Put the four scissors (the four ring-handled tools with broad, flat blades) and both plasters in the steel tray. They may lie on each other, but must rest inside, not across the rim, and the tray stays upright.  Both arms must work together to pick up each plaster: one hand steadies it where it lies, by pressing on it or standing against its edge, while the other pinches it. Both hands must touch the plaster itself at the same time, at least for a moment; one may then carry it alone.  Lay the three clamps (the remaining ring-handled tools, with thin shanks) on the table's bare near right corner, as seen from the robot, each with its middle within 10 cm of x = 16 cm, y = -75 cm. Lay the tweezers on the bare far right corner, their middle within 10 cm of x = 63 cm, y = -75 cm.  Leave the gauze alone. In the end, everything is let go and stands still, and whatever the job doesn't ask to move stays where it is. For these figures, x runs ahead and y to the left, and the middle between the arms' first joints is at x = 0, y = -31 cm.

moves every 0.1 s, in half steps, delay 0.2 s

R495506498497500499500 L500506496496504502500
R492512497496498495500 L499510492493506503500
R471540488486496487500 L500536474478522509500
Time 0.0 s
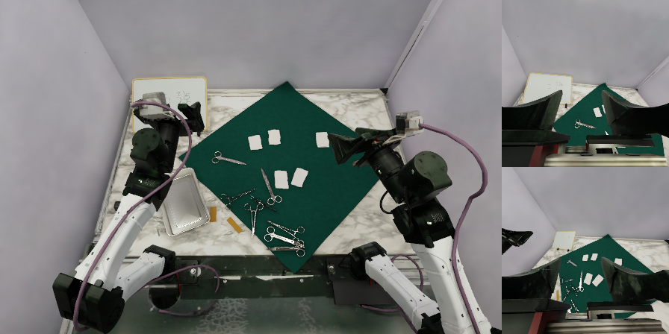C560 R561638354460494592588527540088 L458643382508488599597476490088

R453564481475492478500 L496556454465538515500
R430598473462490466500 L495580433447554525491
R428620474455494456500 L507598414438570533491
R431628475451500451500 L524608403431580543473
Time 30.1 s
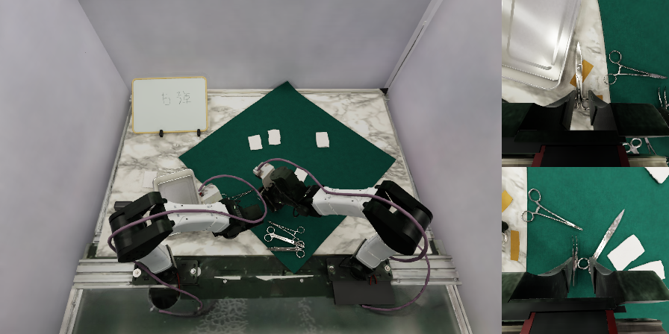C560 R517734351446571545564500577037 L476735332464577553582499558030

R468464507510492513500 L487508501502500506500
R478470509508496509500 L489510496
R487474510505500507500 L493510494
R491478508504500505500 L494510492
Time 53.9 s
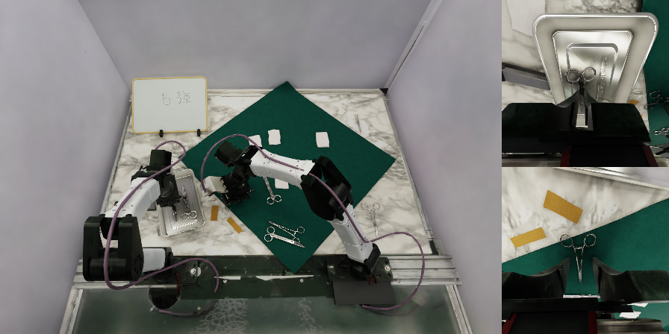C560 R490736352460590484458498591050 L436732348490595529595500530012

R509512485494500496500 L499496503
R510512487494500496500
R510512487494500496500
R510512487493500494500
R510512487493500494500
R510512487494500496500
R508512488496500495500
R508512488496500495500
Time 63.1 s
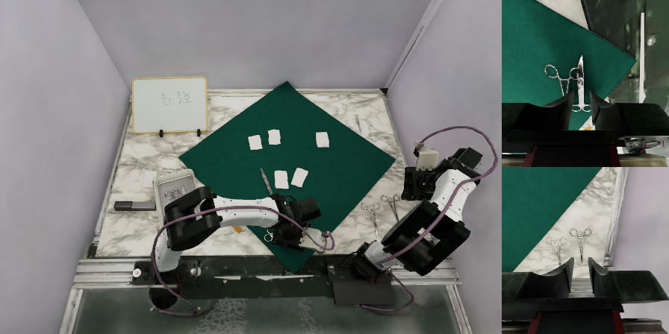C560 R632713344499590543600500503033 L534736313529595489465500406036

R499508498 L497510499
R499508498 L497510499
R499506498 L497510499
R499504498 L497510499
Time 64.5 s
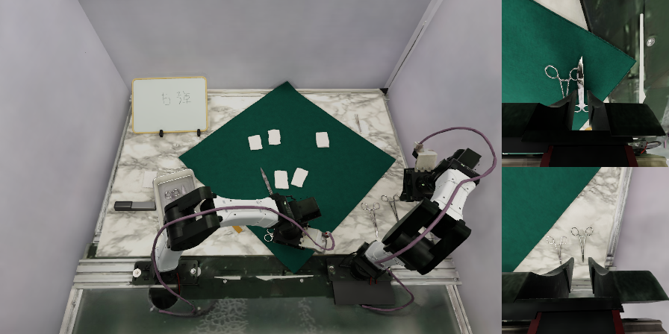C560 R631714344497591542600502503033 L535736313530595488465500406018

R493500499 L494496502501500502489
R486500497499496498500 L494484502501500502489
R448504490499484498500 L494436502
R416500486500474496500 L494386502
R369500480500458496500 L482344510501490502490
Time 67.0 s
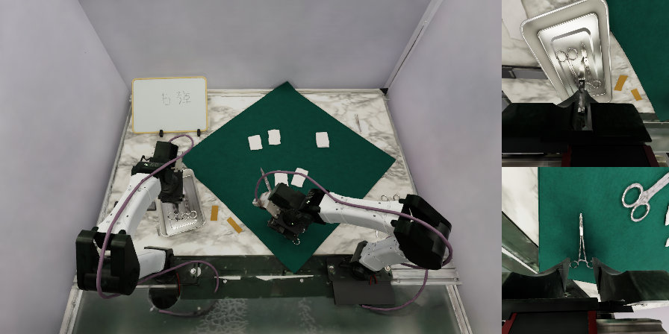C560 R536734321473596511545502589050 L443722345498596527600500507012

R479510511508502508500 L488520527514488503490
R482510510507502506500 L488514523512488503490
R486512508507502506500 L487512521510488502490
R485512506506502504500 L486510517508488503490
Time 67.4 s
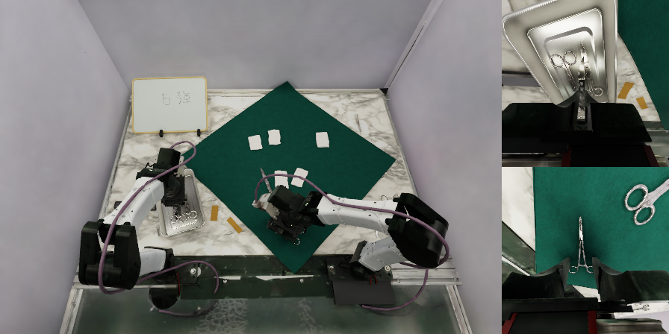C560 R535737321472595512545502589050 L443729346498596528600500508012

R487512506506500504500 L487510514506488504490
R487512506504500505500 L486504513506488504490
R487510506504500505500 L486498513506488504490
R487510506504500505500 L488494512506488504490
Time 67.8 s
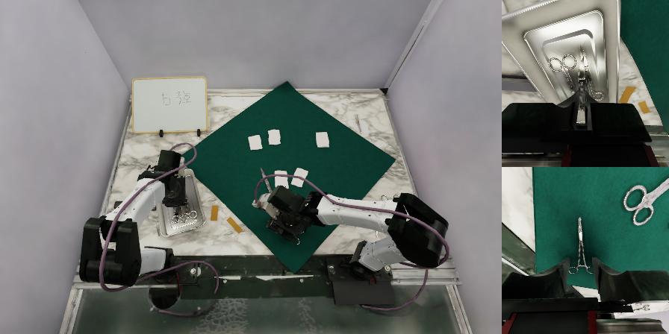C560 R535737321472595513545501589050 L443732346498596529600499508012

R487510506504500505500 L487492510506488504490
R487510506504500505500 L487492510506488504490
R487510506504500505500 L486492508504490505490
R487510506504500505500 L488494507503490503490
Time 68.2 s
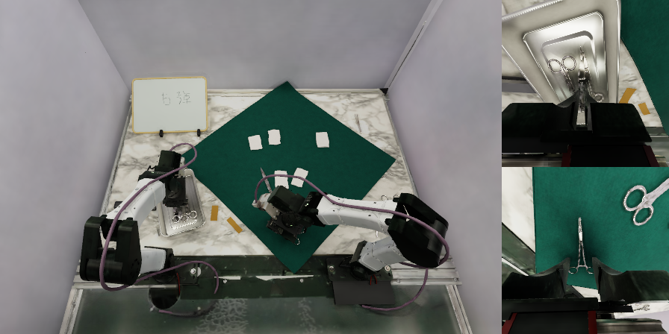C560 R535737321472595513545501589050 L443732347498595530600499509012

R487510506504500505500 L490494507503492503490
R487510506504500505500 L493494505
R487510506504500505500 L498494505
R487510506504500505500 L500494504
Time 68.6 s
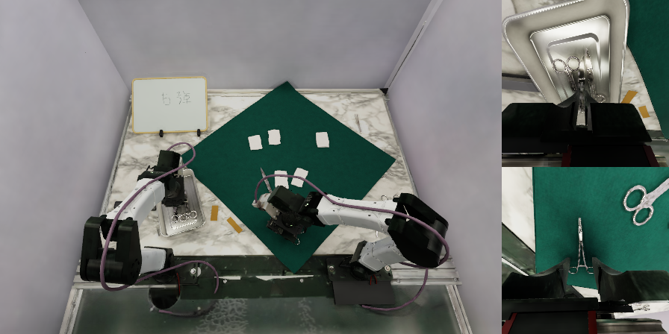C560 R535737322472595513545501589050 L442732347495595530599501513012

R487510506504500505500 L502494504
R487510506504500505500 L502494504
R487510506504500505500 L502494504
R487510506504500505500 L502496504
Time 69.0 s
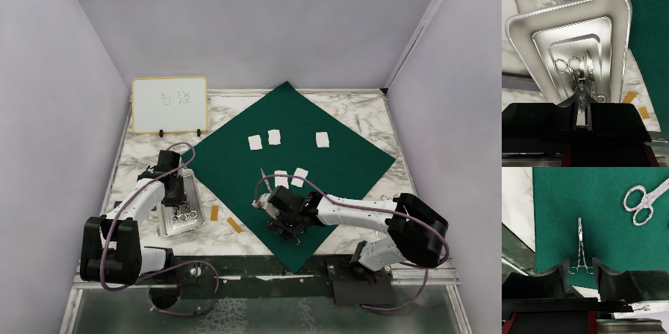C560 R535737322472595513545501589050 L441732347495595530599501514012

R487510506504500505500 L502498504
R487510506504500505500
R487510506504500505500
R487510506
R487510506
R487510506
R489510505
R489510505
R489510505
R489510505504500505460 L501502502
R489510505504500505460 L501504502
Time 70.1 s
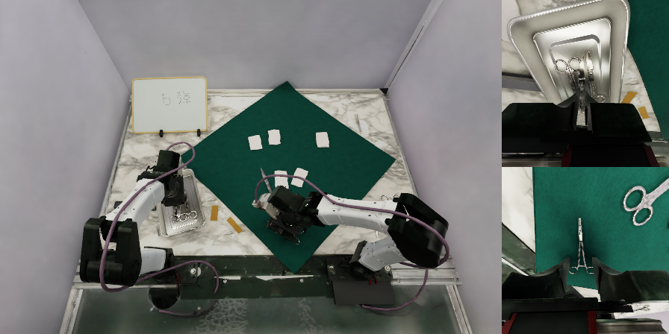C560 R535737322472595513545501589050 L441732348495595531599501514012

R487510501502500504460 L502506499499502498520
R492510497499500503485 L502508499499502498520
R494510496499500503486 L501508497497502499518
R494510496499500503486 L500508496
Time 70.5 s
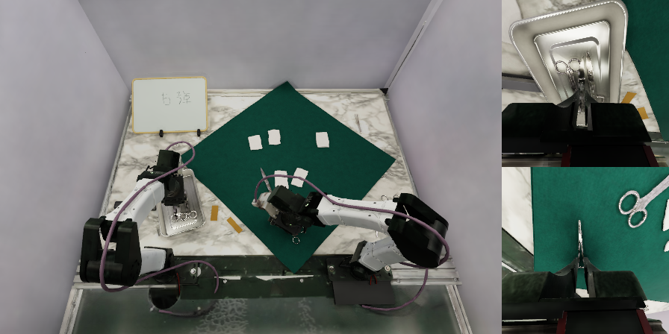C560 R534737323471594516545499589014 L441731348495595532599501514020

R492498497 L501498493
R492488497 L501486493
R494440496 L501444493
R494392496 L501406491
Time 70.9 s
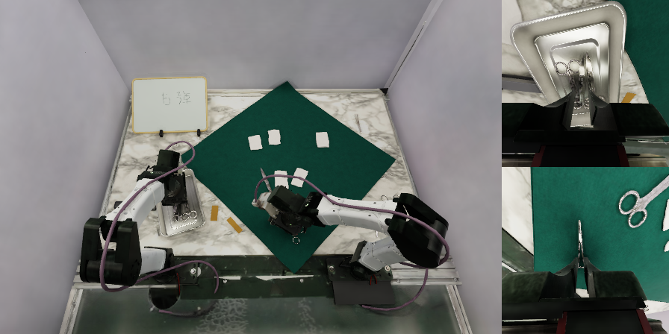C560 R534737323471594516545499589014 L441731349495594533599501514030

R506356498499504503490 L516396491496500500500
R516336502503510507490 L529406486
R570384496499526503490 L572454480487496501500
R622436489497538497490 L608492482483492501500
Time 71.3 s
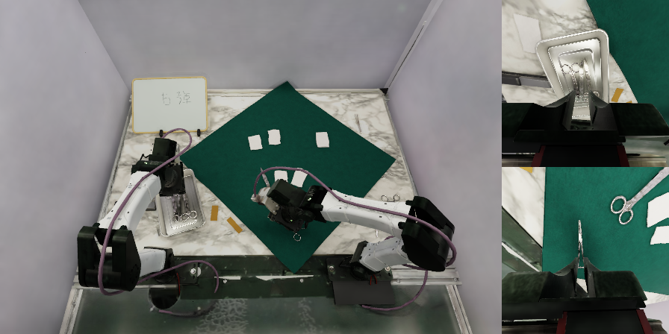C560 R533721324469593517545499589014 L443715354496592538599499514030

R663478489493552494490 L640514497484484503500
R677500487493558494490 L650520510488476503500
R679508486493560494490 L653514521493470505500
R673510487494556496490 L653508528500468504500
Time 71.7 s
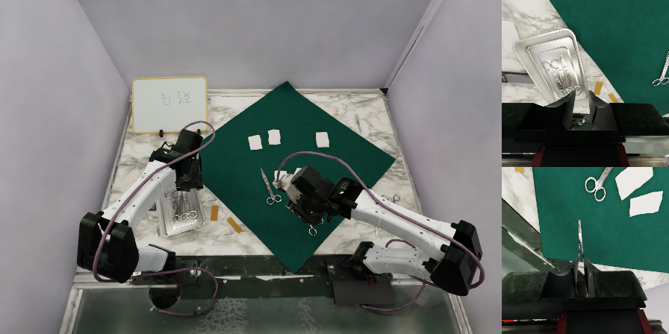C560 R549714325472593523562500579014 L461713354498594533599499510030

R670510486497550497490 L652508530500466504506
R667510483495544498490 L650510529499468507506
R662510483495538498490 L644512527497468508505
R655510486496532500490 L643514524498470510500
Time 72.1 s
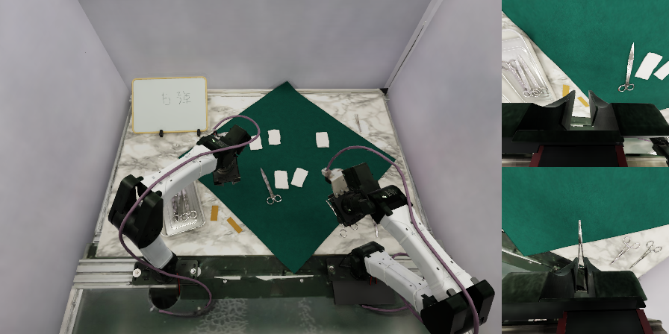C560 R578715325484593532588500547014 L489714360497595532598498518033

R649520488498526501490 L617520513498474510500
R646528496501524502490 L594526505497476512500
R632544509506518499490 L544544492496482515500
R621556522513514494490 L511560489496486515500
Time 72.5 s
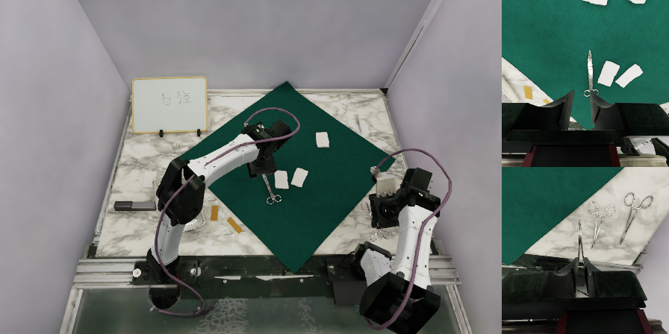C560 R604718321495595530599502512014 L515716368496595532596495527036

R587554530516504491490 L484568483496490515500
R558548529517498488490 L478568485497492514500
R534534529515492489490 L481562486497496512500
R520526526514492492490 L485554489498496512500
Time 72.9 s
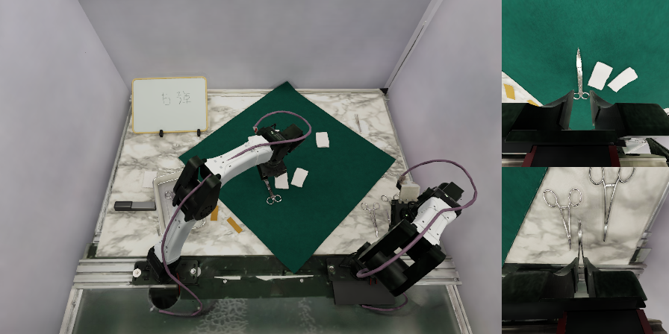C560 R620728320495596528600505498014 L521722368493595531595496532036

R514520522510494493490 L485540489498498512500
R511516519510494493490 L485532489498498512500
R507514517509496496490 L482528488498498512500
R506512515507496497490 L481526486498498512500
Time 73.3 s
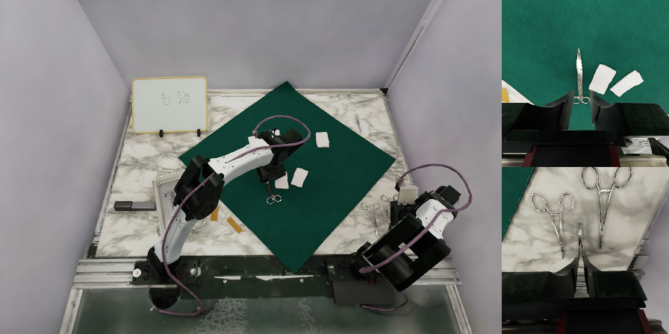C560 R622733322497595531600503500014 L521726368493595531594497533036

R506506513507496497490 L478526485497498512500
R506502513507496497490 L478526483497498514500
R506498513506496498490 L480522485497498512500
R504496514506496498490 L486516488498500510500
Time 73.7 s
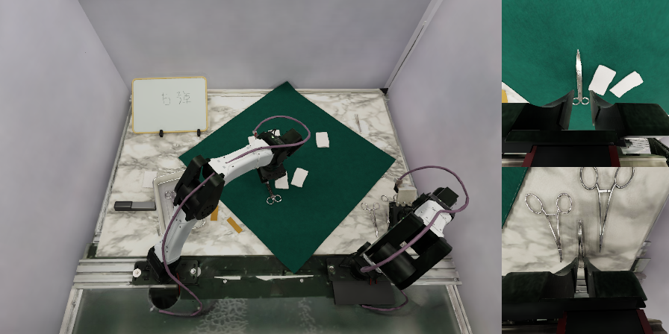C560 R622735322498595531600502500014 L521727368492595531594497533036

R503496512506496499490 L491508489499500507500
R505496511506496499490 L494502492
R504496509506496499490 L496498495
R501496508
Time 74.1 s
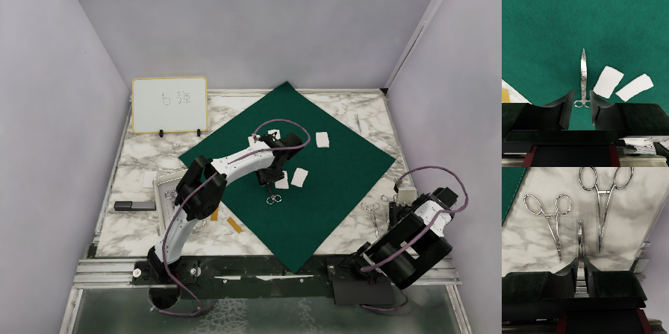C560 R622736322498595532600502501014 L519730367488595530594501534036

R501496506
R502496504
R502496504
R503496501
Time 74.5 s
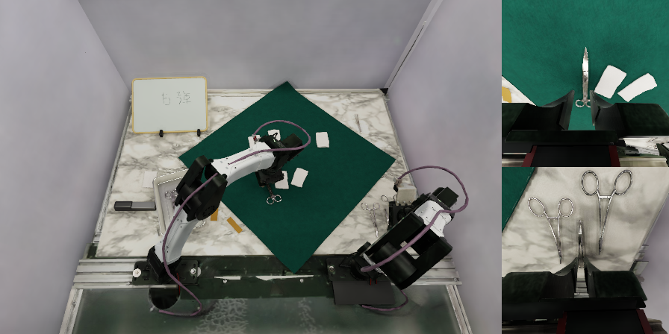C560 R622735323497594534600502503014 L519730366487595530594502534036

R503496501
R503498501
R503498501
R503496501
R503498501
R503498501
R503498501
R503500501 L503498503
R503504501 L505498502
R503506501499502498522 L508500503
R503508501499502498522 L509504505499502498500
R500508500500502500521 L509516505
R498508496 L509528505
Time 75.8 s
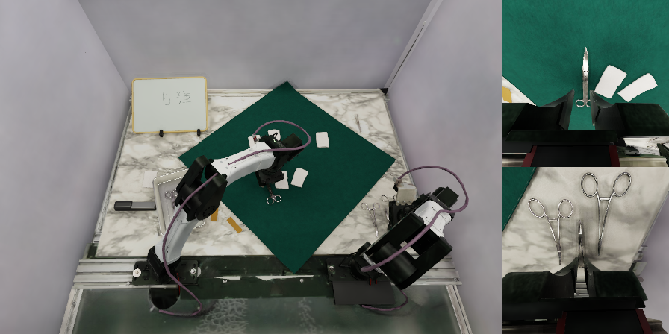C560 R623735324498594535600501503024 L519730366487595530594503534036

R496496495 L511534504
R494484496 L508540503
R494440496 L504540500
R494398496 L504538498
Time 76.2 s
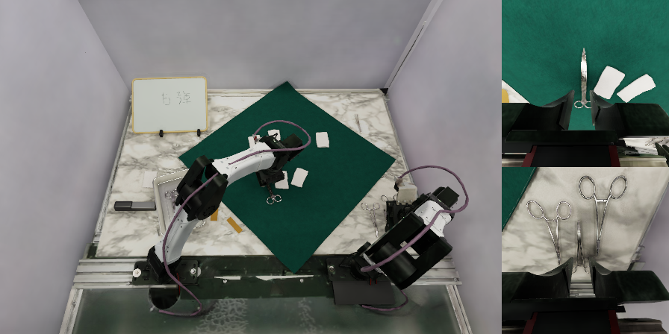C560 R623735324499594535600500503035 L519731367488594530594501534036

R492382492 L504534498
R483392486494502507500 L504532498
R469442474488502514500 L504528498
R464480472486502517500 L504524498
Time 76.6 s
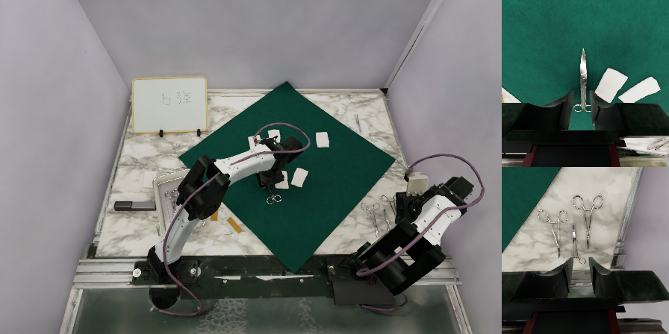C560 R627720327504592539600494503035 L519734367488594530594501534036

R467502475487502514500 L504520498
R477506482489502511500 L502520499
R486504487494502507500 L501520497
R491502489495502504500 L501520497
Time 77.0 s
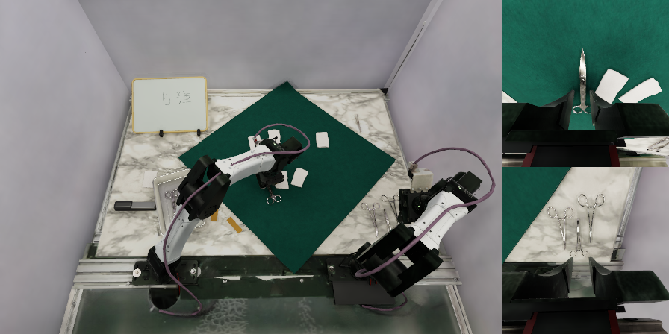C560 R624714325500593537600498503035 L520735367488594531594501534036

R492502491495502504500 L501518497
R492502492 L501512497
R495502493 L501512497
R498502496 L501512497
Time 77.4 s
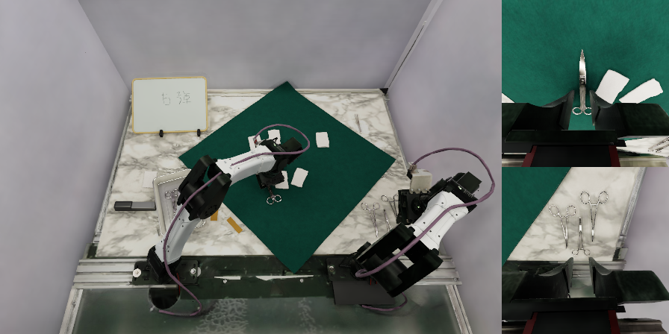C560 R623714324499594535600500503035 L520735367488594531594501534036

L501512497
L501512497
L501512497
L501510497
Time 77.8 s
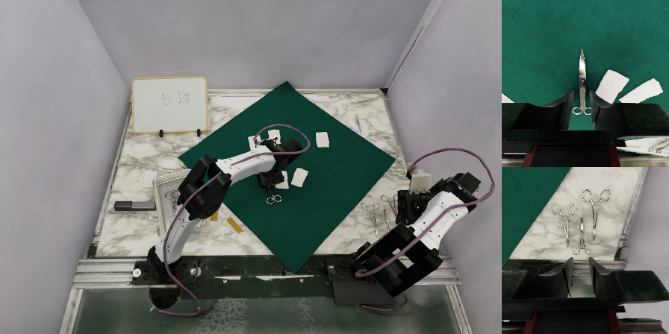C560 R623714324498594535600501503035 L520736367488594531594501534036

L500510496
L501510497
L500510496
R494500501 L501510497498500501464
R485500500503500501500 L500510496498500501464
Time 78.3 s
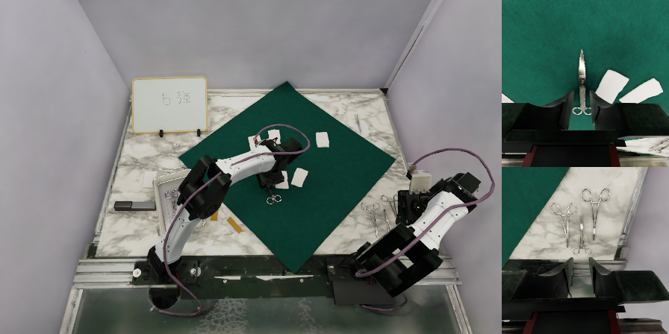C560 R623714324498594534600501502036 L520736367488594531594501533036

R444502500509498505500 L493510494497500503476
R405502502516496506500 L488510492496500506489
R352508500521494513495 L488498492496500506489
R322510500526494519495 L490486491496500506489
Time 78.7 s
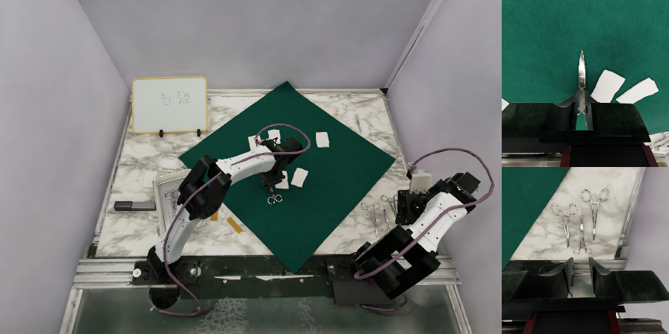C560 R621714324500593536600500502036 L521736368490594532594499533012

R308514500526498526483 L488438492496500506490
R308516498524502531486 L488388492
R316518496520512531479 L476344491
R330520499517524530488 L466308491
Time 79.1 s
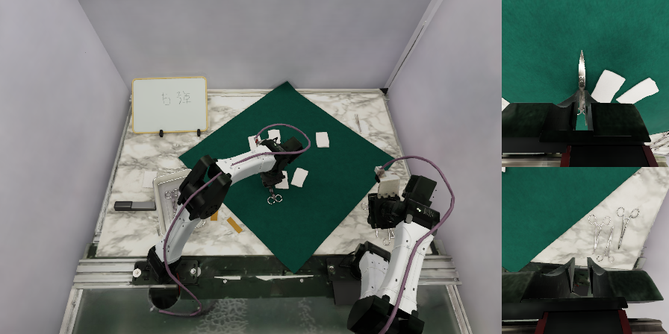C560 R595713325492586550599500515023 L521735367489595530594501533012

R339514515522536525485 L414336478503506497490
R327508528533542525494 L368366461502510499490
R311504537540544528500 L322394455505512496490
R300502542545546533500 L315412469509512492490
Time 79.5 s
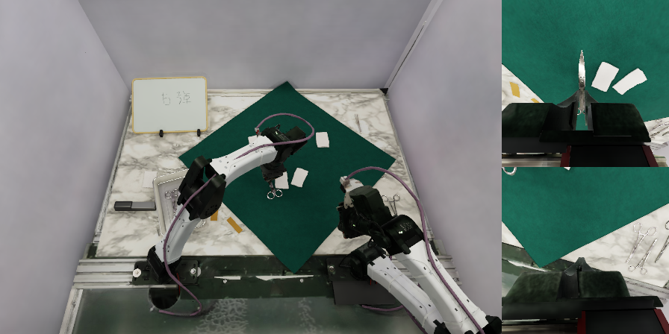C560 R570715320477584550596509528001 L517722365486595528595505531012

R301498548547546539500 L322434476512516488490
R309482556548544547500 L333450480514520487490
R301462555549534553500 L339458480514522487490
R287452541549522553500 L339462480514524487490
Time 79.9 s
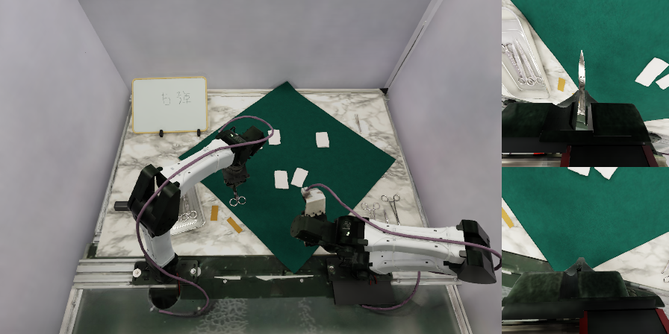C560 R544722319482578560597505523000 L486715357485596524596508528012

R292458533545516548500 L347476483515524489490
R299466529542514543500 L356494483516526491490
R327470524538512538500 L398520490515526494490
R353470522534510533500 L434538498515524494490
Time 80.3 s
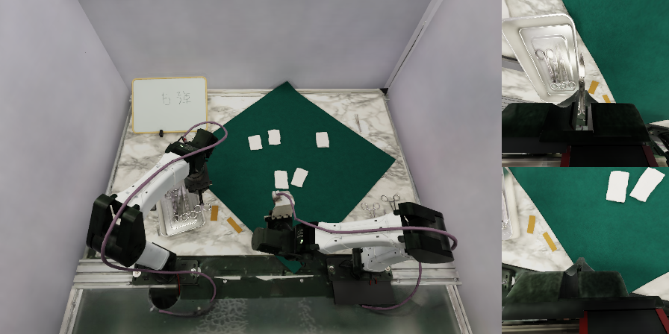C560 R515722323476563574597516517000 L459716351489596525597505524012

R403484518527508528500 L475534513515522494490
R439500515522508521500 L497526523519516494490
R471518513517506514500 L503508533521508493490
R484528509513506510500 L506502534520504496490
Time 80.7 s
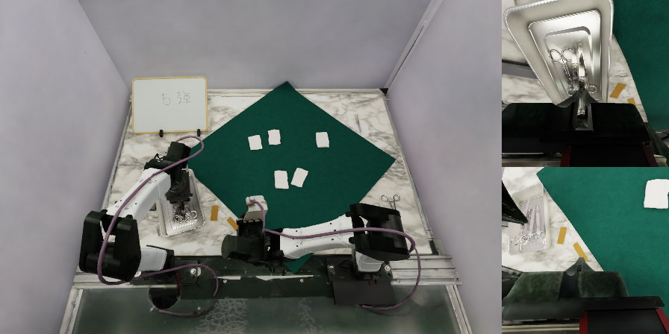C560 R494722325471552580595526518000 L446726346492597523599504516012

R493526505511504506500 L504496531517502495490
R502524506511504504500 L503496527515500496490
R506514504510504502500 L503494523514500496490
R508506503510504502500 L502492521512500497490
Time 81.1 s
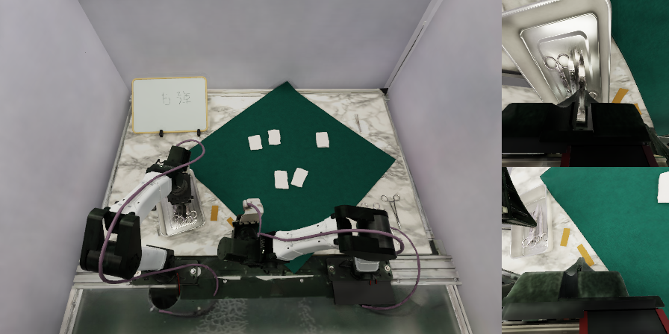C560 R491727326470549582594529517000 L447731347494596526599503513012

R508502503509504501500 L502486521512500497490
R511502504511502500500 L502482519512500497490
R511502504511502500500 L502478519512500497490
R511502504510502498500 L501476517512500497490
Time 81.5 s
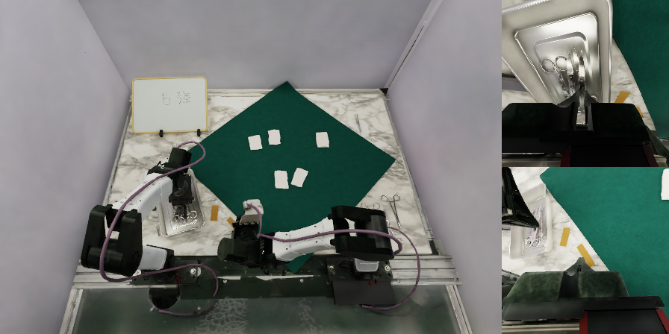C560 R490728326470549582594530517000 L447733348494596526599503513012

R510502502507502497500 L501476517512498497490
R505500502506502498500 L500476515510498498490
R505500502 L500476515510498498490
R504502500 L500478515510498498490
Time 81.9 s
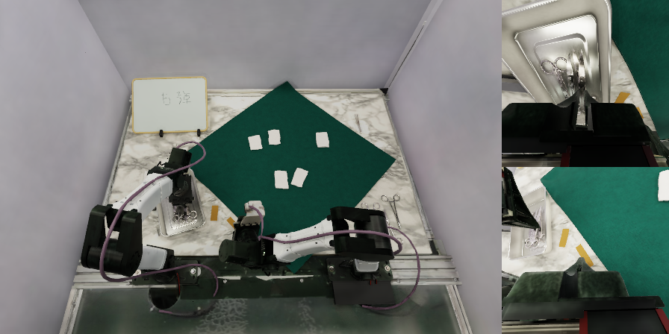C560 R491728326470546584594531517000 L447733348494596527599502513012

L501480513508498499490
L500486511
L501492508
L501494508
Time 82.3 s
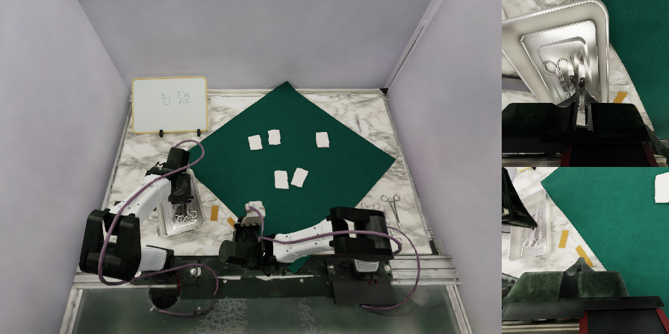C560 R492727327471545585594530516000 L447731349495595530599501513012

L501496506
hold
hold
hold
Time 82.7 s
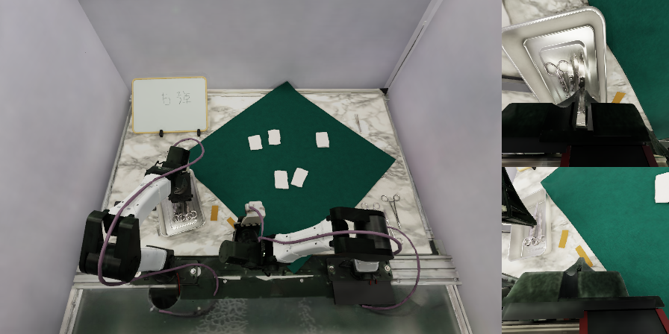C560 R492727327471545585594530516000 L447730350495595532599501513012

hold
hold
hold
hold
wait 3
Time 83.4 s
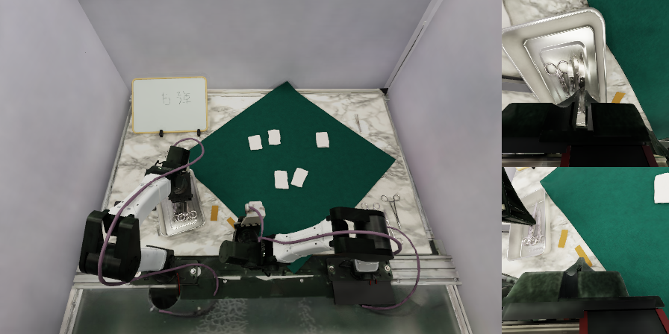C560 R492728327471545585594529516000 L447730350495595532599501513012

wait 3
L499504498
L499508498
L499510498500500500519
L499510498500500500519
L500508500500500500517
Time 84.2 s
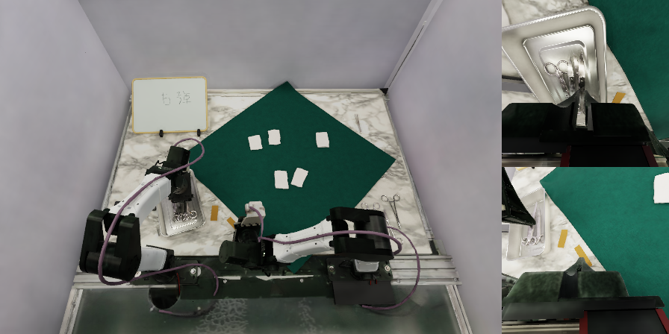C560 R492728327471545585594529516000 L447730350495595531599501513012

L500508500
L500496500
L500484500
L500442500
